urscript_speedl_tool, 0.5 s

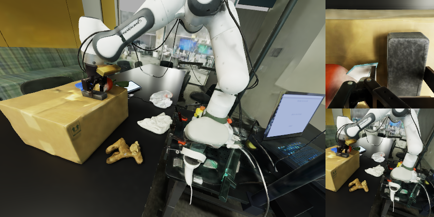R -339 290 548, -12 99 3, -25 0 -97, 73. Camera 576, 8 52 85, 99 -15 0

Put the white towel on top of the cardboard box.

speedl(in_tool([0.069, -0.063, -0.096, -0.01, 0.01, 0.18]), a=5)
rq_move(0)
